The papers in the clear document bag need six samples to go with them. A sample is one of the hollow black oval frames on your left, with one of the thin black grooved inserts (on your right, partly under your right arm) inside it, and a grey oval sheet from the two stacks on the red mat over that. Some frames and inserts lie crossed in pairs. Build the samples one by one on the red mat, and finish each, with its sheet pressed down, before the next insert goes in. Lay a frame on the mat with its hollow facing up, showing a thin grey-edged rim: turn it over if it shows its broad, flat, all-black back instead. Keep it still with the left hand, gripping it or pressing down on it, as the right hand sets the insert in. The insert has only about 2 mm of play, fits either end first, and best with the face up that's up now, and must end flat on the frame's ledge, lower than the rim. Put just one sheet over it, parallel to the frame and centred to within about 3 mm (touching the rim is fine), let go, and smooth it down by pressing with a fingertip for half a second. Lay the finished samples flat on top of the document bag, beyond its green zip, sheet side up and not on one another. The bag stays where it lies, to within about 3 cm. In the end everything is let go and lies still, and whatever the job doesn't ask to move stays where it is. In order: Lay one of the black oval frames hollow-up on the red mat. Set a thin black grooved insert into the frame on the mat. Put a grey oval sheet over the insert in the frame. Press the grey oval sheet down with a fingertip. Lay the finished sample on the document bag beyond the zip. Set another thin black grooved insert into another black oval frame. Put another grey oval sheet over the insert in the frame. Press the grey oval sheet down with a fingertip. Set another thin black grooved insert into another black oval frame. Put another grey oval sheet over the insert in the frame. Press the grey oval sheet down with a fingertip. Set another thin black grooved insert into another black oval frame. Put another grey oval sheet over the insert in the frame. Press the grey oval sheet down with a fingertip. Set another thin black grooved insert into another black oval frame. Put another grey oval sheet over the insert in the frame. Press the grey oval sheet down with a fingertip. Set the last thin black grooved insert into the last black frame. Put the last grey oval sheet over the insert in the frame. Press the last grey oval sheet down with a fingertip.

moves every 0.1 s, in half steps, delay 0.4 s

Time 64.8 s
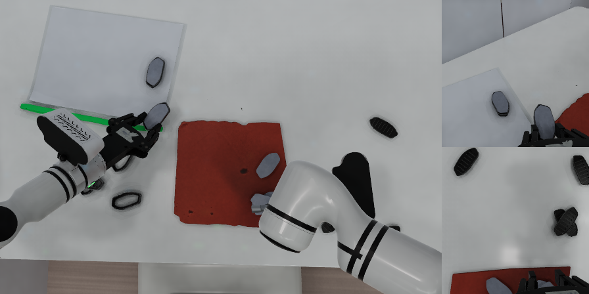C581 R507703245500600500511500401030e551602223 L441698283540574554581500441029e372597237

R512498493500510500500 L479510538500486500490
R518500493500514500500 L471518550500478500490
R520500493500512500500 L477512548502482500490
R518498493502514500500 L483518539500482500490
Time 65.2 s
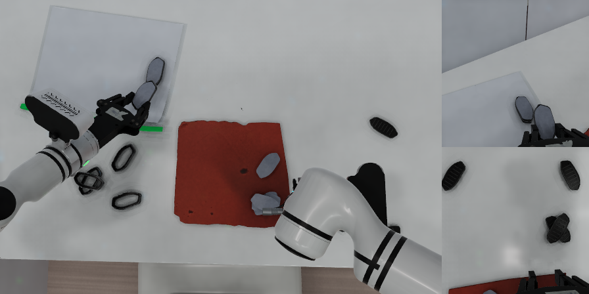C581 R511703244500600500503500400030e555601220 L435698293534573559586500450029e372597237

R517498491502518500500 L481526541500476500490
R519500489500518500500 L487530537502472500490
R517500491500518502500 L494532526502472500490
R516500493500520502500 L501528514500484500490
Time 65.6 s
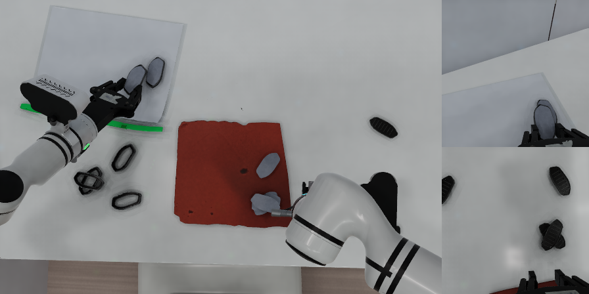C581 R514703242500600500494500400030e557601218 L430702301526573563592500462029e375600237

R516500495500520500500 L503518510
R514500495500520500500 L500510506
R514500493500520500500 L500506502
R514500493500520500500 L502504500
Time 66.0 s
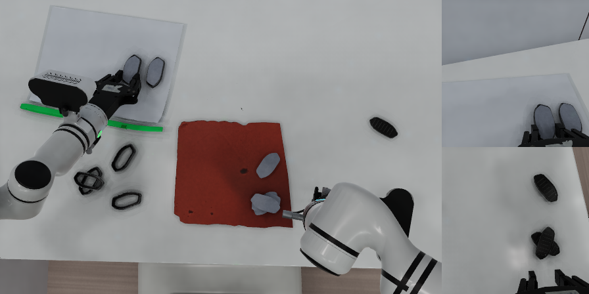C581 R518703240500600500480500402030e560601214 L427708307514573566598500479029e383606237

R514500493500520500500
R516502493500518500500 L500500502500500500514
R516502493500518500500 L500500502500500500508
R514504495500512500500 L500488496500500500505
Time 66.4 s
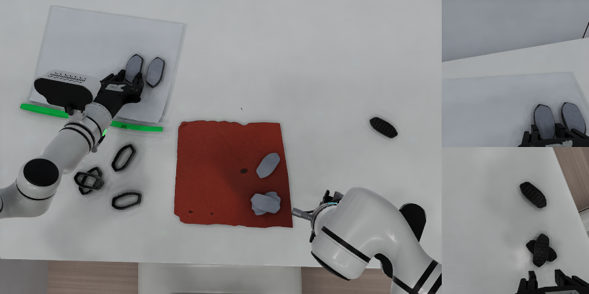C581 R521704239500600500466500406030e561601211 L427710308513573567598500480029e385608236

R512506495 L499476492
R508504497 L495470490
R506500500 L495472490
L495478488
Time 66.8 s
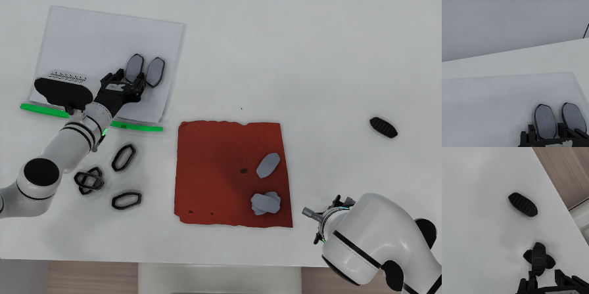C581 R524704237500600500454500411030e563602208 L427710308513573567598500480037e385608236

L495482492
L496486494
L496488494
L495486492
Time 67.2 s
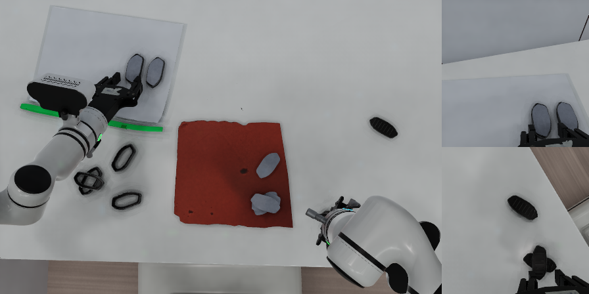C581 R525705237499600500454500411030e563602207 L427705305514574566598500480037e381605237

L495486492
L496492496
L496496500
L496498502
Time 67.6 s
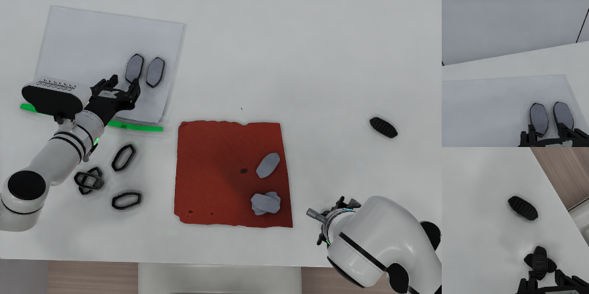C581 R525705237500600500453500411030e563601207 L427703303514573567598500480037e379603237

L496498502
L496498502
L496498502
hold
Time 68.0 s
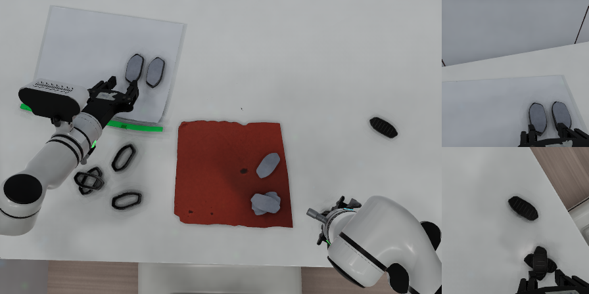C581 R525705237500600500453500412030e563601207 L426701302514573567598500480037e378602237

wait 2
L497488482500506500500
L494476464500512500500
L488482445500514500506
L483492433500514500506
L486500445498508500500
L484504447498506500500
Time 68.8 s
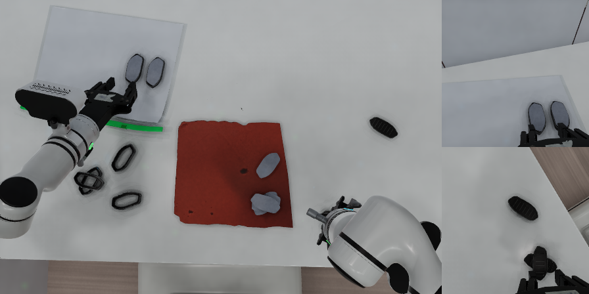C581 R525705237500600500453500412030e563601207 L426699300516573566597500477037e376601237

L488502437500510500500
L483508423498508500500
L485510425498508500500
L485512425498510500500
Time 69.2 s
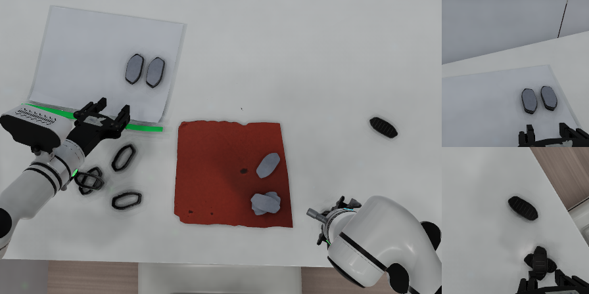C581 R525705237500600500453500412030e563601207 L424697289521573565595500469042e367600233

L486512437498508500500
L486512445498508500500
L489510453500510500500
L489510457498508500500
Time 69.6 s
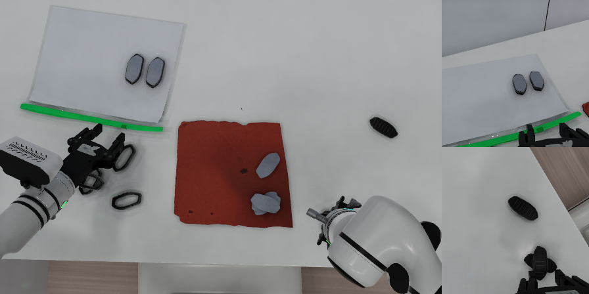C581 R525705237500600500453500412030e563601207 L422698275526573563593500462042e360603226

L492508470
L496508478500506500500
L498508478500508500500
L494510478498506500500
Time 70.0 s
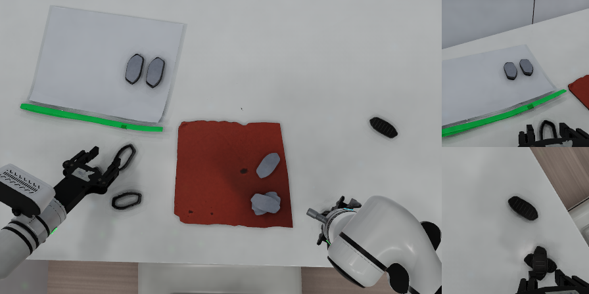C581 R525705237500600500453500412030e563601207 L419700265530573562590500456042e354604219

L495506482500506500500
L495506484
L495510484
L497512486
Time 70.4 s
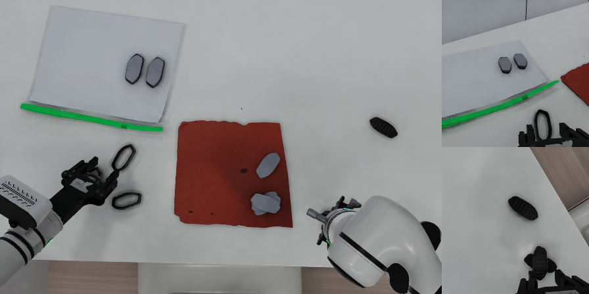C581 R525705237500600500453500412030e563601207 L419701260533573560588500452042e352605216

L499510488
L501506492
L504502496
L502502498
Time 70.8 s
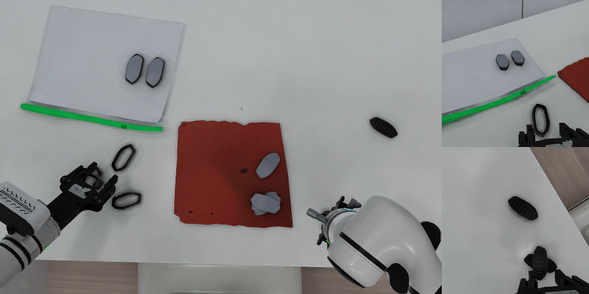C581 R525705237500600500453500412030e563601207 L418702258534573560587500451042e351605214

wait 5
R512514495 L511512515
R523526488 L520526531
R527530486 L522526535
R521530488 L518526527
R512524495 L511522515
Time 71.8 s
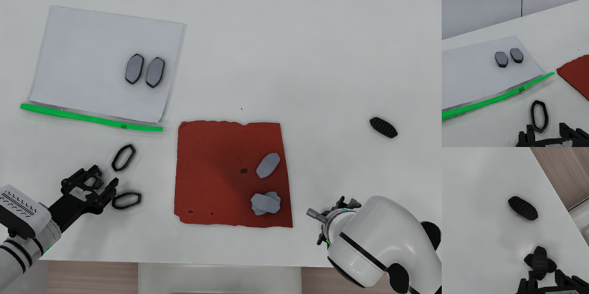C581 R525705237499600500454500411030e563602206 L418704257534573559587500450042e351606213

R504518496 L505516510
R500512498 L502508506
R500508498 L500504502
R500504498
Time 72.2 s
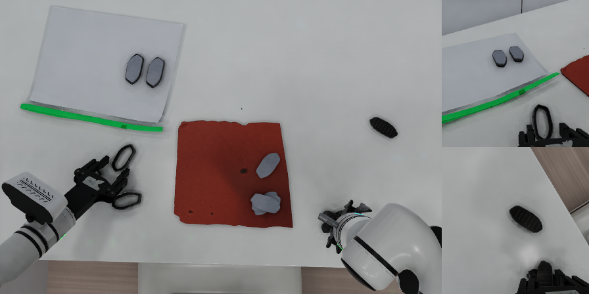C581 R529710235499600500453500412030e564603203 L421709262534573559587500450042e355610215

hold
R500502500500500498485 L500500502500500500479
R500502500500500498485 L500498502500500500479
R500502498500498500490 L500498502500500500486
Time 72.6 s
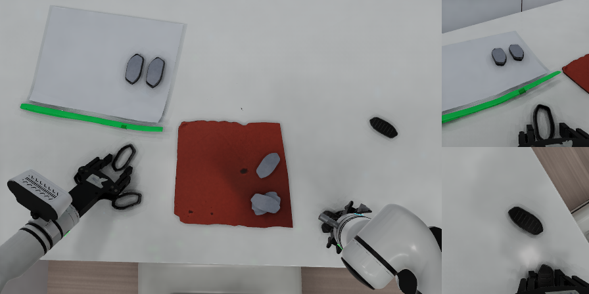C581 R529712235499600500453500412030e564604203 L422711263534573559587500450042e356612215

R502502498500500500495 L500500502500500500492
R502492498500502500495 L500490502500500500492
R502482498500500500495 L500480500500500500492
R486470507500482500505 L512466501500512500490
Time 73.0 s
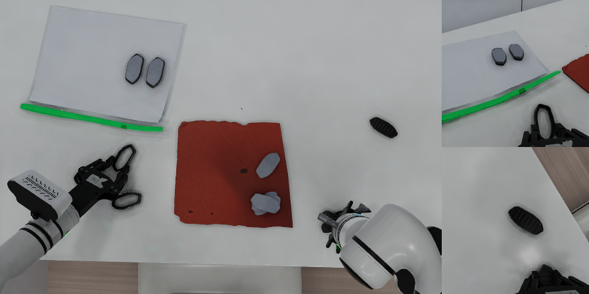C581 R529713235500600500453500412021e563604203 L422711263534573559587500450030e356611215

R471464518502468500500 L522458498500524500490
R452468529502464500500 L542464497500528500490
R442476528500464500500 L558476492500528500490
R452486523500474500500 L548484493500520500490
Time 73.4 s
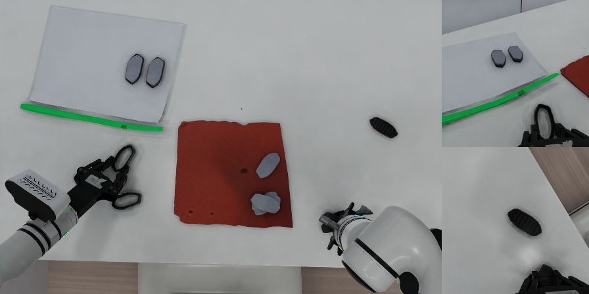C581 R529710234500600500455500411021e564603204 L423708262535573558586500449030e356610216

R453490521500480500500 L550494493500516500490
R446492526500476500500 L563500490500518500490
R434490533500474500500 L573500489500520500490
R436492533500474500500 L568504491500520500490
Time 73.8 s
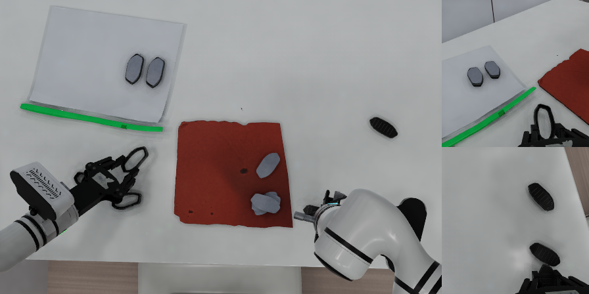C581 R520705240500600501478501402021e560601212 L431702262545573551576500435030e356604222

R434494533500474500500 L564508492500522500490
R436496531500476498500 L560510492500520500490
R436496531500474498500 L552512494502520500490
R436498531500474500500 L546514495500520498490
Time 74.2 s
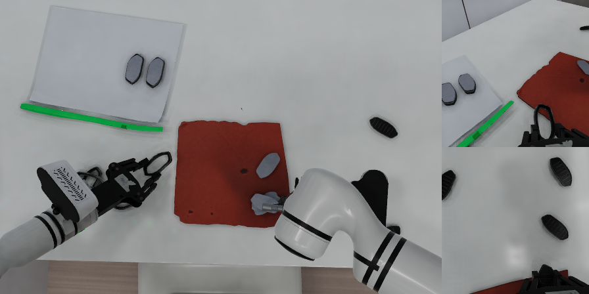C581 R509703245500600501495501400021e553602221 L443702260550574545567500426030e362604227

R436498531500476500500 L540516497500520500490
R434500529500474500500 L534518500500512500490
R432500529500472500500 L530518498
R444500524500478500500 L522516496
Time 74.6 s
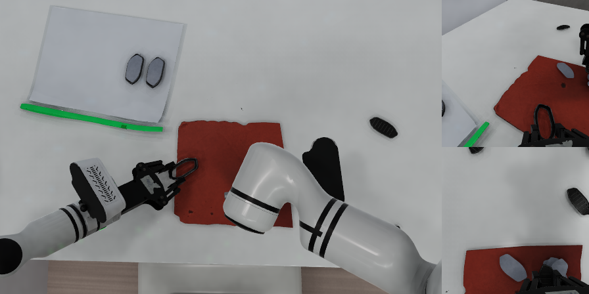C581 R496702251500600500515500401021e541603230 L454705258557573537555500417030e369606231

R449502520500478500500 L514512497
R455502515500476500500 L506510500
R459502513500480500500 L504510500
R475500510500488500500 L502506500
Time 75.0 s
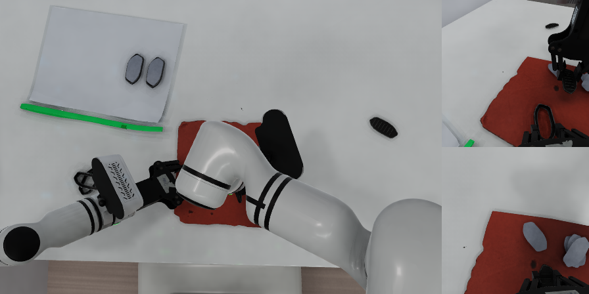C581 R483702257500600500534500406021e529603236 L461708258559573533549499413030e373608232

R478500508
R478502506e480510497
R476502502e480510497
R482500501
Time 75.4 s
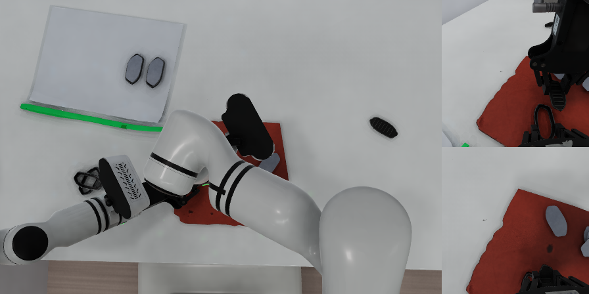C581 R475703260500600500549500413021e520603238 L462710258559573533549499413030e375610231

R486500503
R484502501
R482502497
R486502497
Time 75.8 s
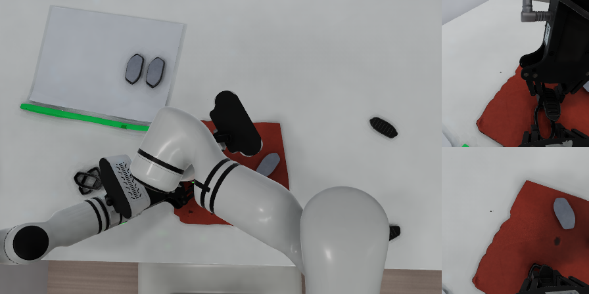C581 R471703261500600500550500413021e516604238 L462710258560573533549499413030e375610231

R492500499
R496500500
hold
hold
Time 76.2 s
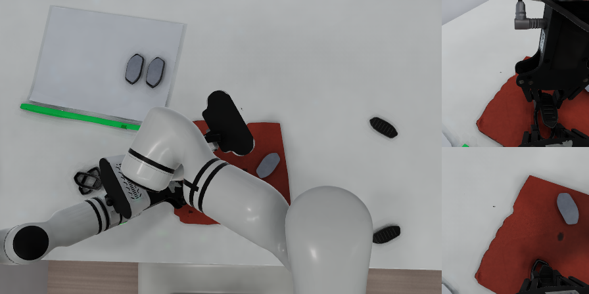C581 R468704261500600500550500413021e513604238 L462710258560573533549500413030e375611231

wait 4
R500512500504500494500
R500522502507500487500
R500526496509500485500
R502522498509500485500
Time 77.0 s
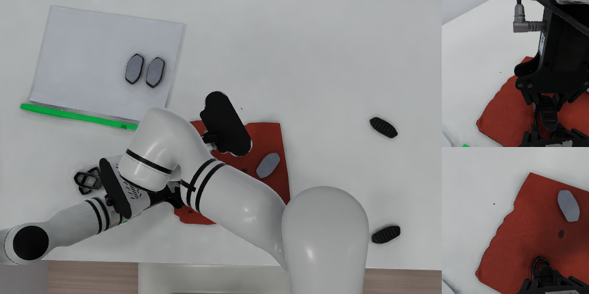C581 R468704260500600500549500413021e512605238 L462710258560573533549500413030e375611231

R502516498503498492500
R504512500
R502506500
R496504494
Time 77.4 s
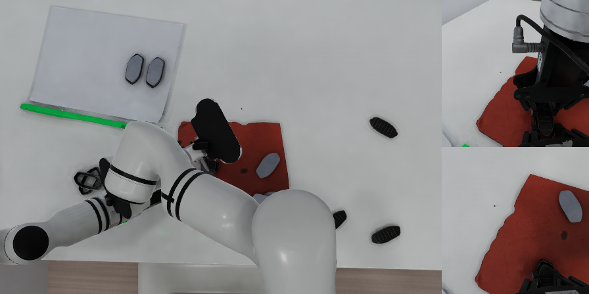C581 R467708261508600505548501412021e507606237 L462710258560573533549500413030e375611231

R498502496e492490505
Re494490506
R500500502500500500514
R500500500500500500507
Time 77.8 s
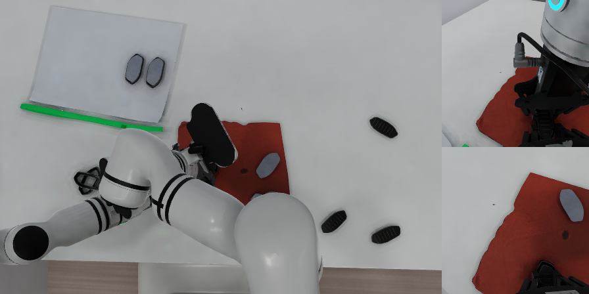C581 R467710260510599506549500413021e504607236 L462710258560573533549500413030e375611231

R502492500493500511500
R502484500486500523500
R525474512491488517500
R543468515498474504500
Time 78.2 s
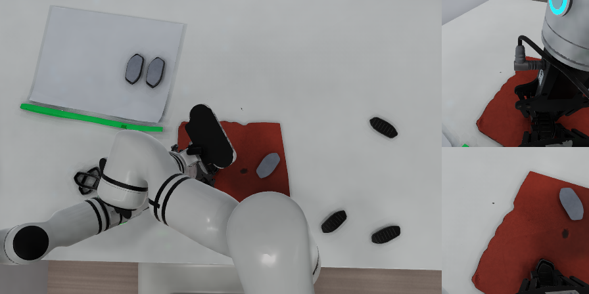C581 R467710260510599506549501413027e504605237 L462710258560573533549500413030e375611231

R557472506500472500504
R568480501500474500500
R560488496500482500500
R552494494500482500500
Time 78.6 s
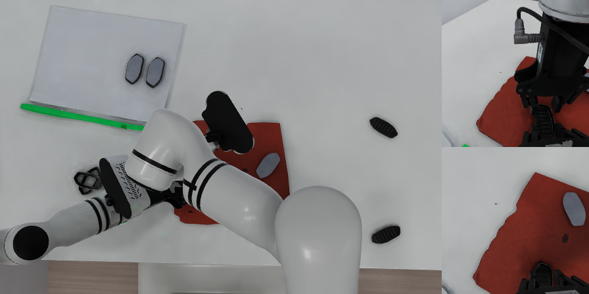C581 R470706261500600500555500417028e513604238 L462710258560573533549500413030e375611231

R547498491500478500500
R546500493500482498500
R528500494498488500500
R522502494498488500500
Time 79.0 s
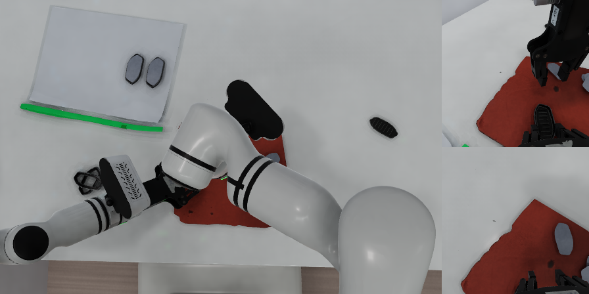C581 R481702262500600501569501428031e525600238 L462710258560573533549500413030e375611231

R522504494500488500500
R522504494500488500500
R520504497500488500500
R518504497500490500500
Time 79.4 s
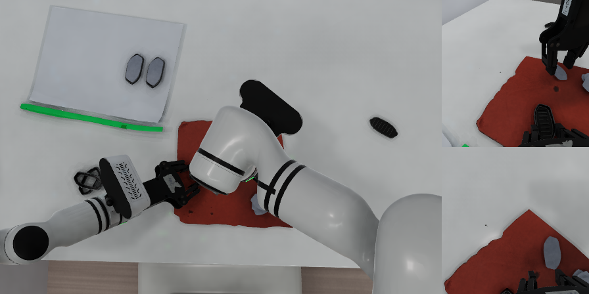C581 R489702261500600500578500437031e532599237 L462710258560573533549500413030e375611231

R510502495
R508504495
R510508495
R514510497
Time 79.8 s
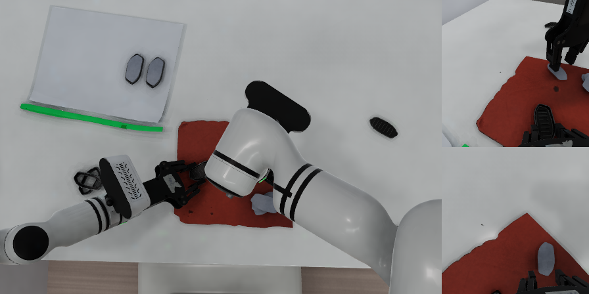C581 R492703260499600501583501444031e535599236 L462710258560573533549500413030e375611231

R508506497
R504502500
hold
hold
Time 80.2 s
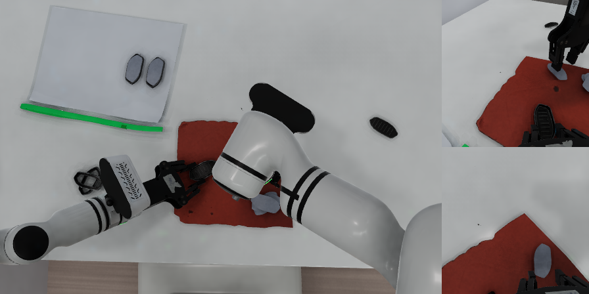C581 R494704260499600500584501446031e536599235 L462710258560573533549500413030e375611231

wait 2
R511512511
R518526523
R517532521
R511530515
R504524506
R502518500
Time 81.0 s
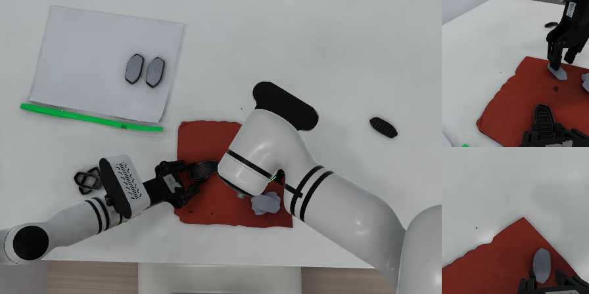C581 R496706261499600501584501446031e536600235 L462710258560573533549500413030e375611231

R500512498
R500506498
hold
hold
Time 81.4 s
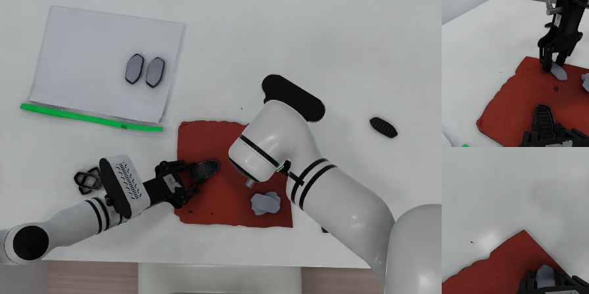C581 R498711264500600501584501446031e534602234 L462710258560573533549500413030e375611231

R498502498500500500487
R498502498500500500487
R498502498498500500491
R500500498500500500495
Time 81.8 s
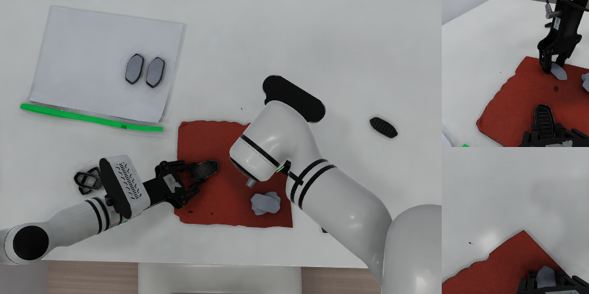C581 R498712264500600501584501446031e534603234 L462710258560573533549500413030e375611231

R500500500500500500495
R500500498500500500495
R500500500500502500505
hold
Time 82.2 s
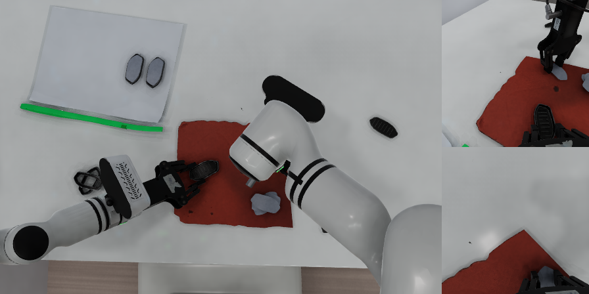C581 R498712264500600500584500446024e534603234 L462710258560573533549500413030e375611231

R500492500
R500482500
R490468501500514500500
R478456502500526500500
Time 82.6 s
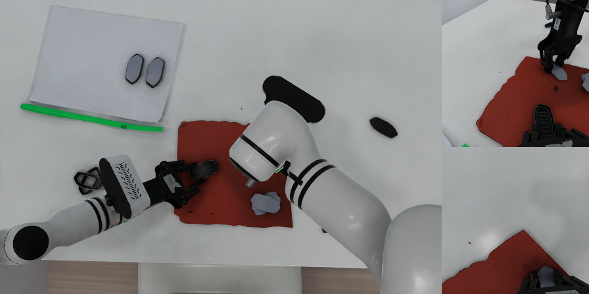C581 R498712264500600500584501445024e534603234 L462710258560573533549500413030e375611231

R454458501500528500500
R438466502500528502500
R452480501500516502500
R452490497500516500500
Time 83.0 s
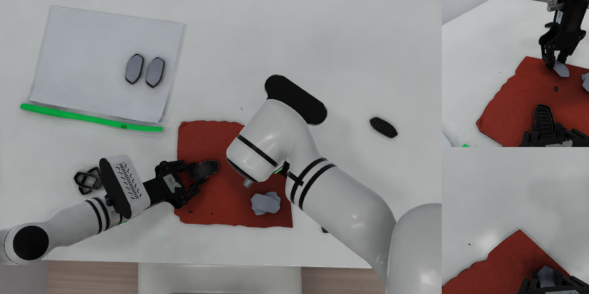C581 R497708264500600500579500439024e534601235 L462710258560573533549500413030e375611231

R440492496500524500500
R440492498502516502500
R454498499502516500500
R460502497500520500500e464516499
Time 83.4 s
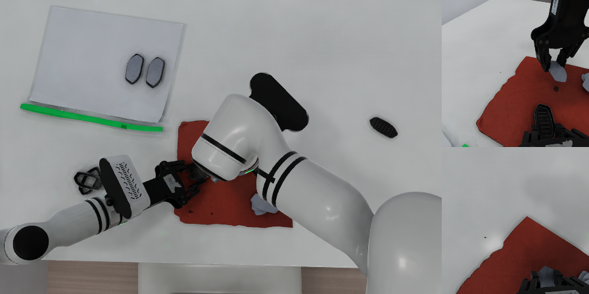C581 R488703264500600500567500426024e529600238 L462710258560573533549500413030e375611231

R460500497500518502500e468516496
R474500498500512500500
R480500499
R482502499
